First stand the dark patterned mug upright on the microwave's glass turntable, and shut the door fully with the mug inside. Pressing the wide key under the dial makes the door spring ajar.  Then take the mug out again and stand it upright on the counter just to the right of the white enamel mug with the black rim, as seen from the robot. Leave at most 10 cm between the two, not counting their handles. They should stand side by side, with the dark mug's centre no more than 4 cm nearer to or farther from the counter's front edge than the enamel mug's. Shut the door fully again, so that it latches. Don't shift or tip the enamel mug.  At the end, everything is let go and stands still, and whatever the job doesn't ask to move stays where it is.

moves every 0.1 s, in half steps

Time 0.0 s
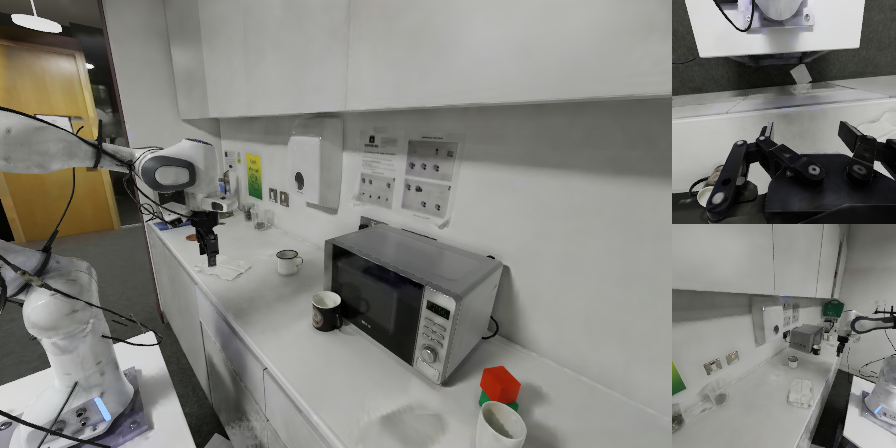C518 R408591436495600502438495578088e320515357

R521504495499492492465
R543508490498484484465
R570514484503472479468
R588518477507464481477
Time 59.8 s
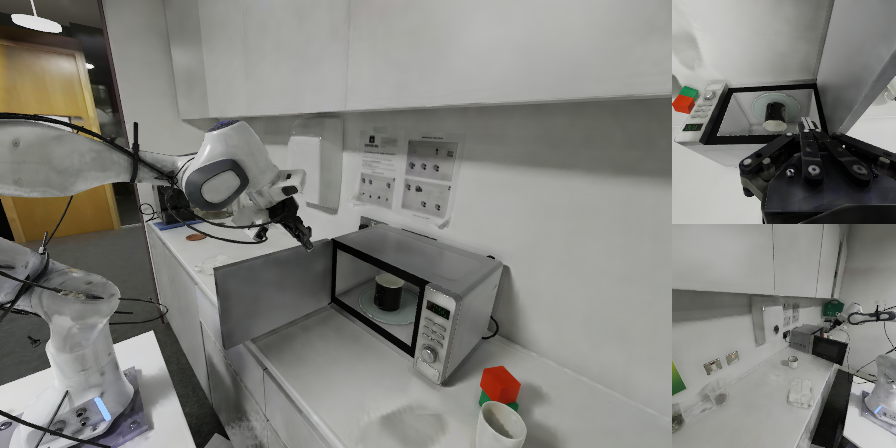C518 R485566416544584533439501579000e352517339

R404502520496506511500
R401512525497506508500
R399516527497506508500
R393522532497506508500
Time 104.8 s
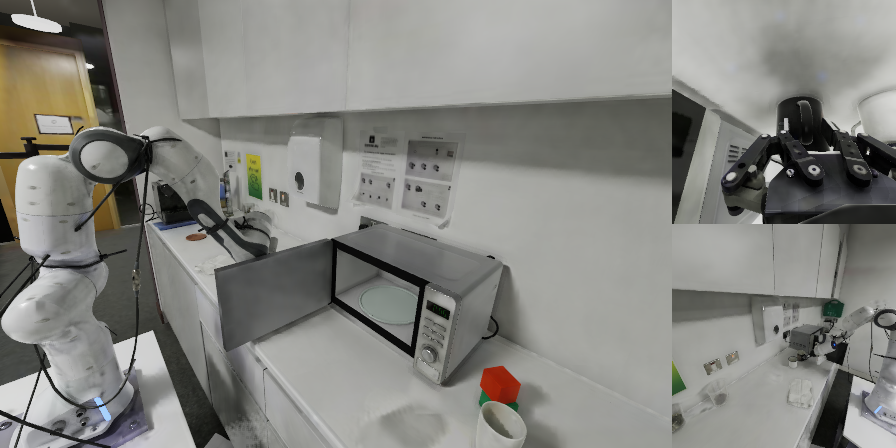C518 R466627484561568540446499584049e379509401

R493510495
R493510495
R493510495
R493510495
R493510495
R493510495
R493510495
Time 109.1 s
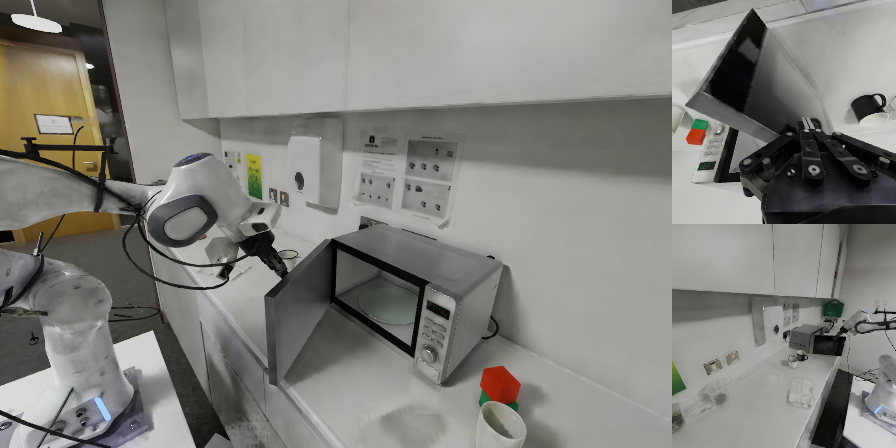C518 R475584403543585530445498583000e340523333

R580504452493496505500
R585504457493496505500
R580504464493496505500
R584504469494498503500
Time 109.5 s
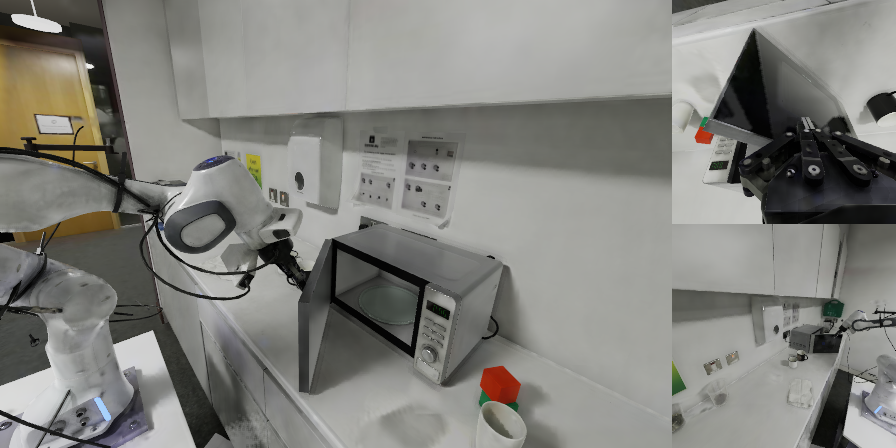C518 R486585396542586529444499583000e349521334

R589504473494498503500
R584504478
R588506483496498503500
R593506486
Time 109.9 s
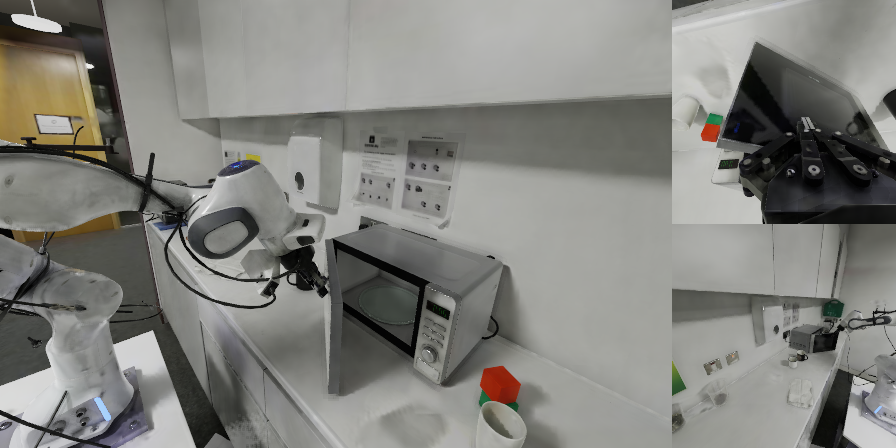C518 R498586392542586529445499583000e359519336

R572504492
R576504495494496503500
R580506496496496503500
R564504499
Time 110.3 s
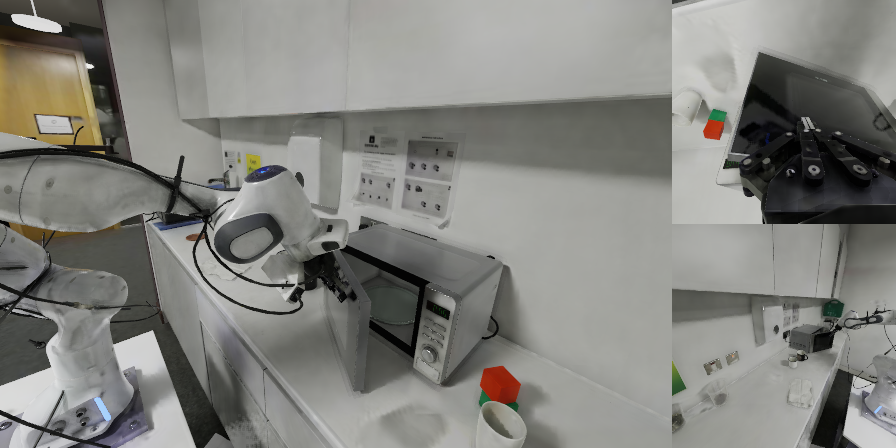C518 R509588391542586528445499583000e369519339

R573504501
R577504503
R561502503
R561500505
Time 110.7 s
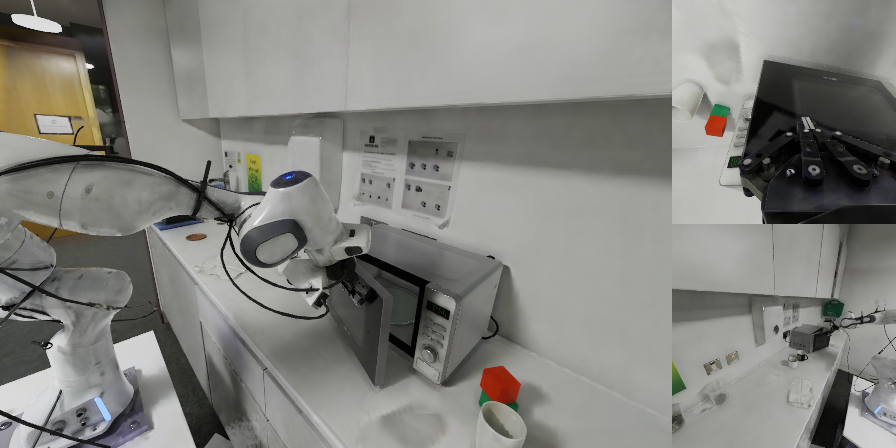C518 R518590391542586528445500583000e378520341

R560500507
R564500509
R567502514
R565502519499496506500
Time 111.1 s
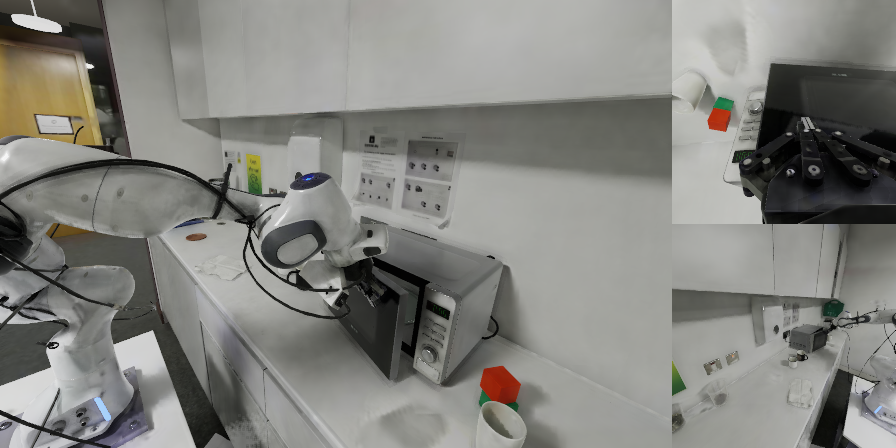C518 R529590391543586527445502584000e387522345

R562504521501496506500
R552504525501494506500
R544504526501496506500
R538506527501496506500
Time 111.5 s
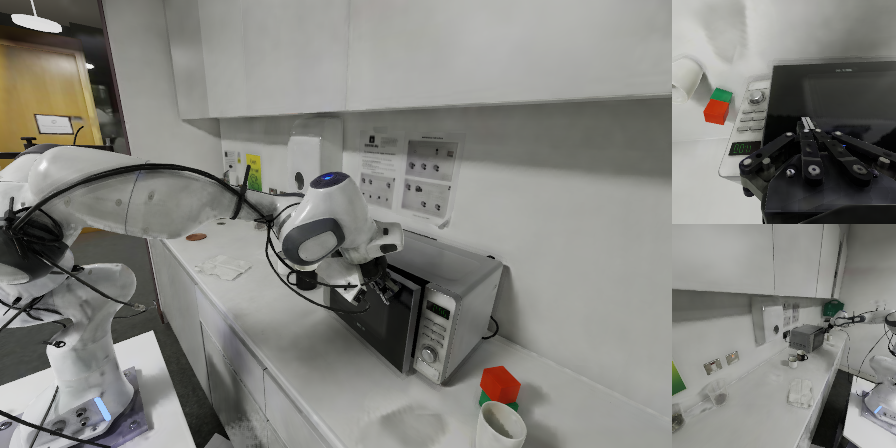C518 R537590395543586527445502583000e394525347

R536506527501496508500
R534506527501498508500
R540504537503498506500
R545502542505498503500
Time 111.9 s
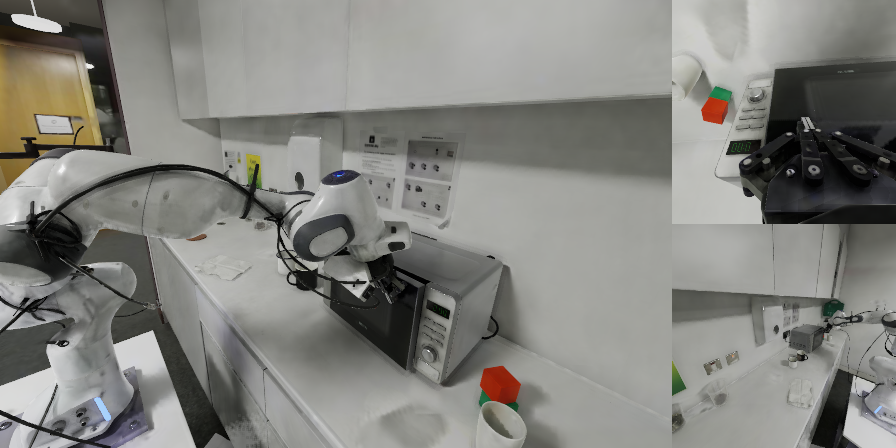C518 R539591396541588525444503583000e397527349

R545502546506498501500
R545502546508498501500
R538502541510500501500
R536502539510500501500
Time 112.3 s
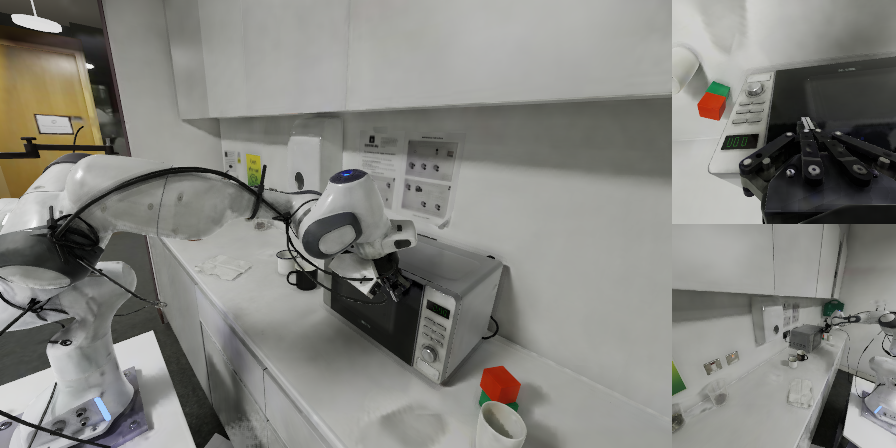C518 R542591398541588525444503583000e401528351

R532502538508500501500
R534502539508498501500
R537500545508498501500
R537500545510498499500
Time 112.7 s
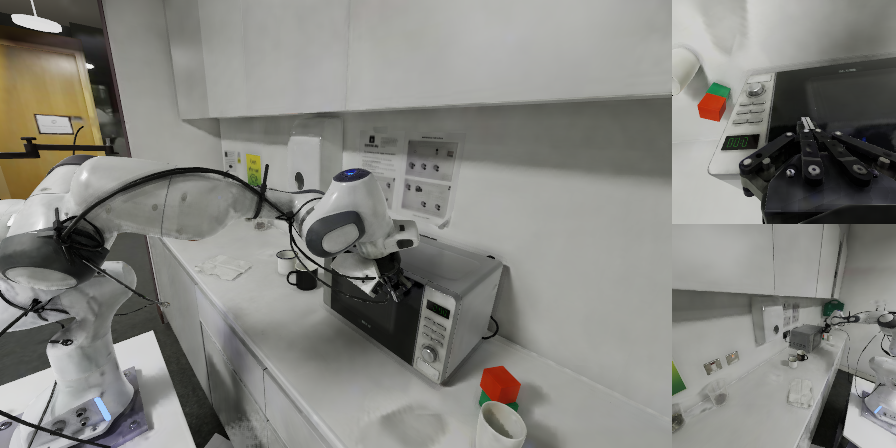C518 R543591398539589523444503583000e402529352

R537500547510498499500
R537500547512498496500
R537500547512498496500
R537500547514500496500
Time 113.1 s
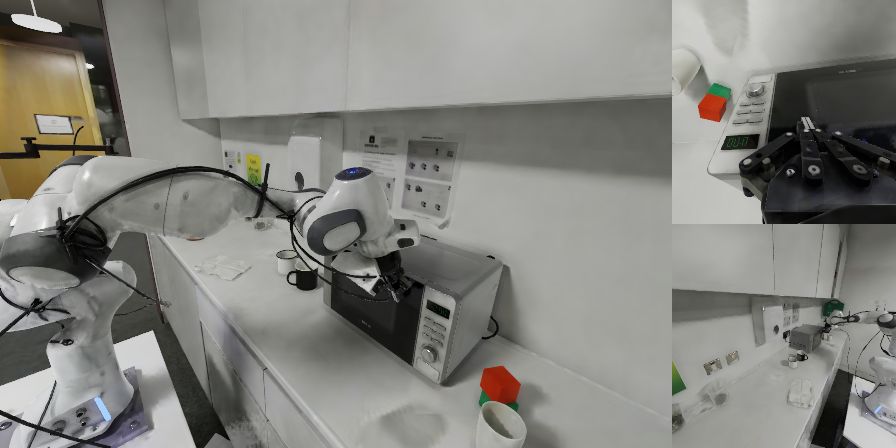C518 R543591398539589523444503583000e403529352

R537500547514500496500
R537500547514498496500
R537500547514498496500
R537500547514498496500
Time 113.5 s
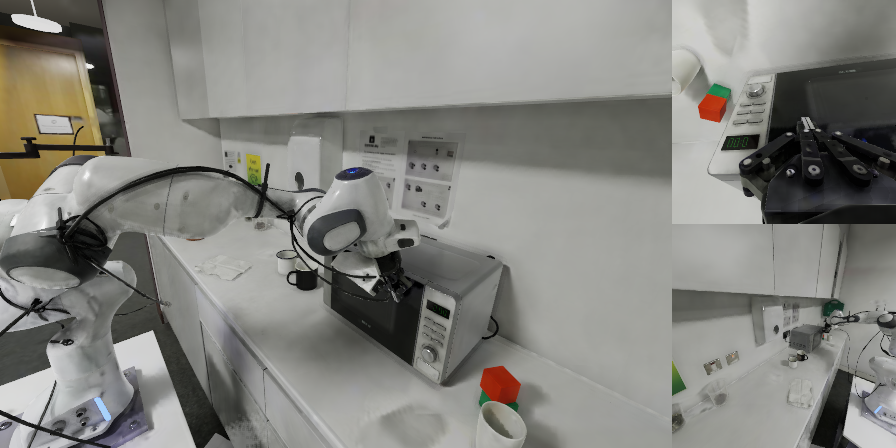C518 R543591398539589523444503583000e403529352

R520492538514498496540
R500484526514498496540
R476474516514498496540
R449464508512498496540
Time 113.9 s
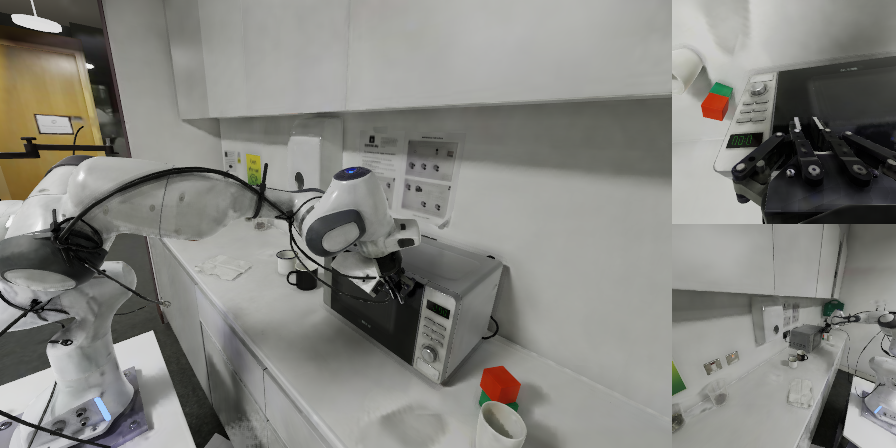C518 R543589397541588524445503583024e401529350

R440466503510496499540
R421470485506498501540
R415476474503498504540
R413480472501498504540
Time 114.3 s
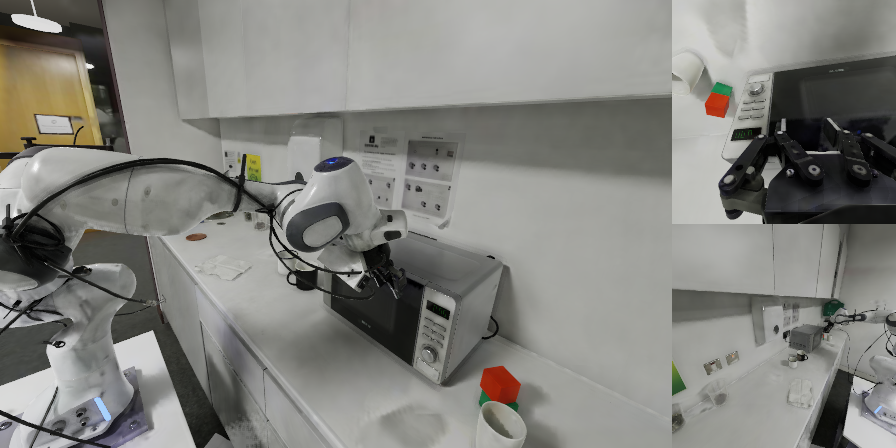C518 R535583394542586528445501583059e393526346

R431488482499498504533
R438494489499498504524
R445496494499496504516
R447494496501496504507
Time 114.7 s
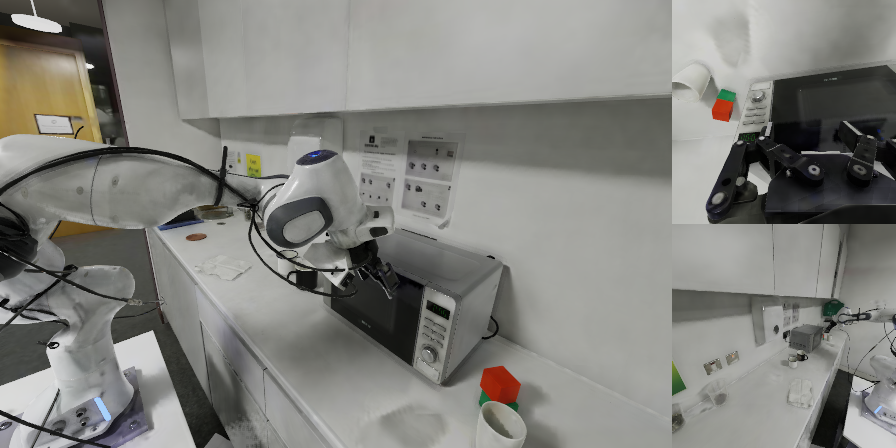C518 R529581391542587527445501584088e386523344

R452494493
R456494492
R461496496
R463498497
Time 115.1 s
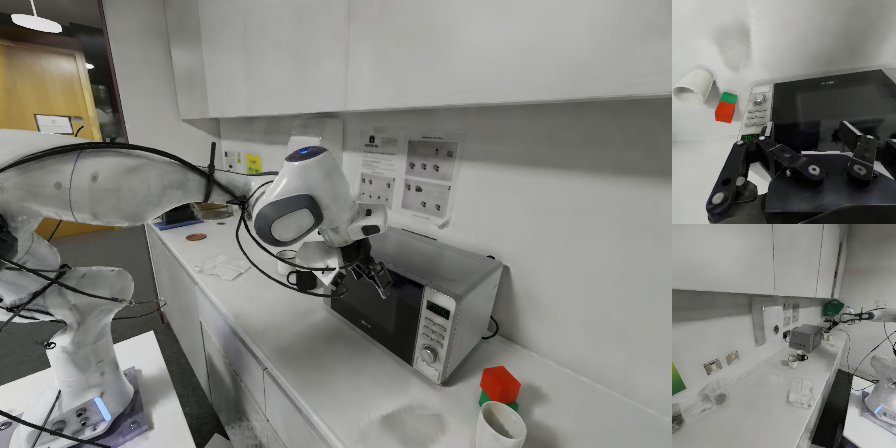C518 R525579389542586527445500584088e382522342

R464498499
R464498499
R468498501
R472500502
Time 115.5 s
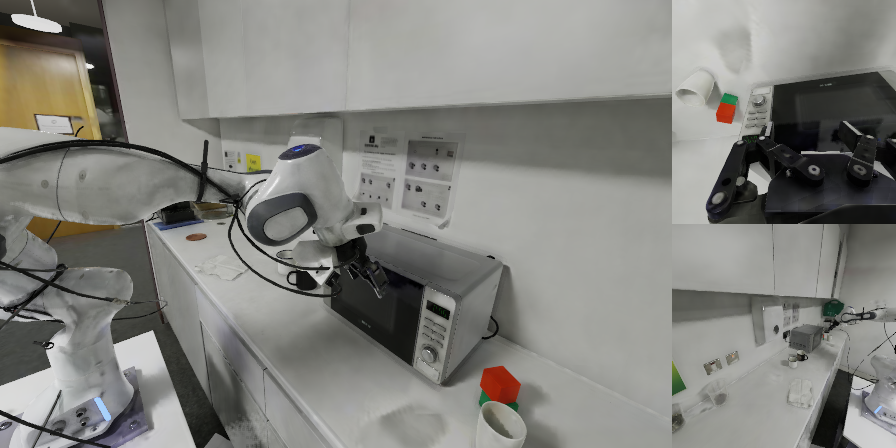C518 R523578388542586527445500584088e380521341

R477502505499496504500
R479502507499496504500
R481502507499496504500
R481502507
R480502505
R480502505
R480502505
R480502505
R480502505
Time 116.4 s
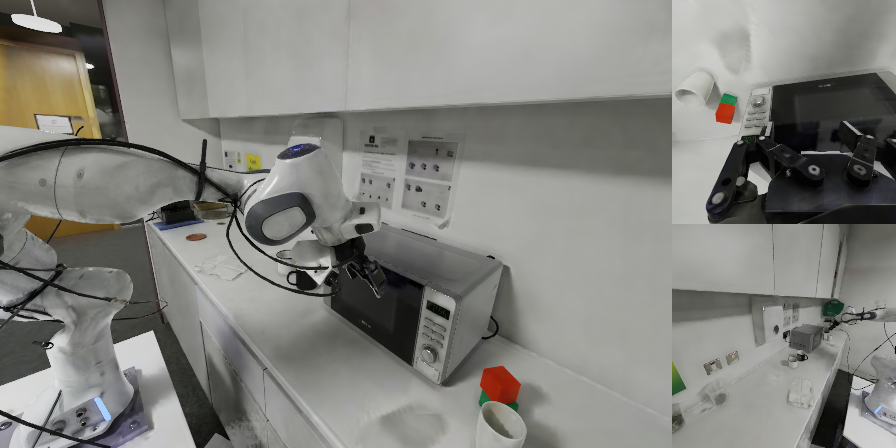C518 R522578388542586528445500583088e379521342

R482502505
R486502502
R492502501
R496502499
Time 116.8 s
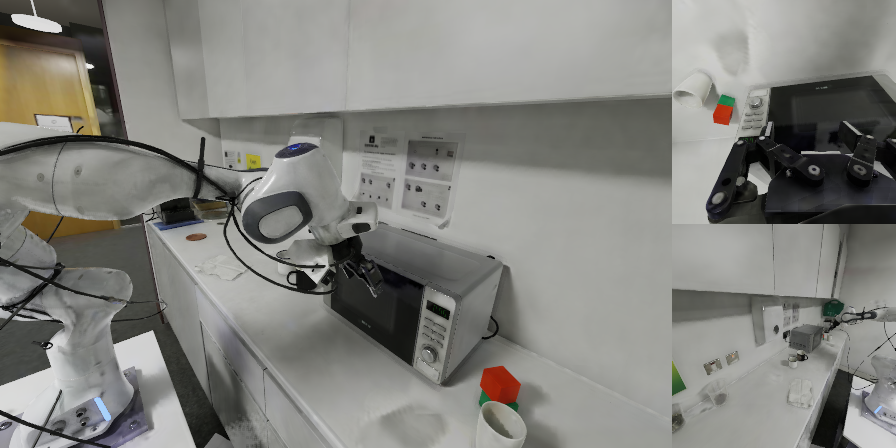C518 R520578389541587528444500583088e378520342

hold
hold
hold
hold
hold
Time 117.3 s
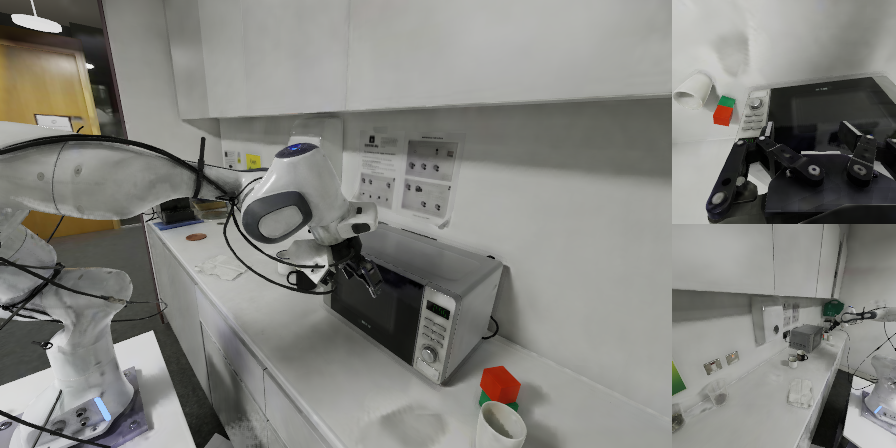C518 R520579389541587527444500583088e378519343

hold
hold
hold
hold
